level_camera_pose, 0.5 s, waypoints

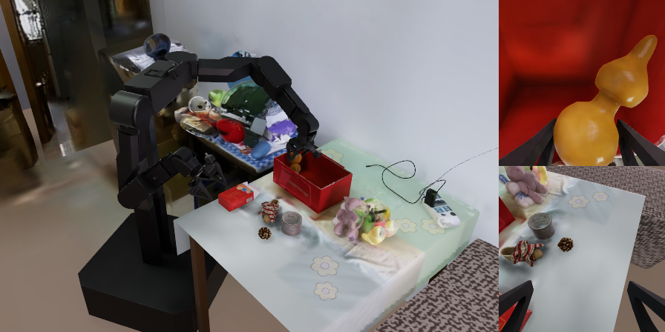R -117 1026 1349, 73 58 -36, -45 0 -89, 99. L 193 1110 1688, -29 95 7, -71 -17 -69, 59. Camera 1230, 0 56 83, 100 0 0
R471757587573558464455500411099 L548778672471595507429483431059

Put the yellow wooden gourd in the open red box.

R471757587573558464455500410099 L547787671469595509429483432052
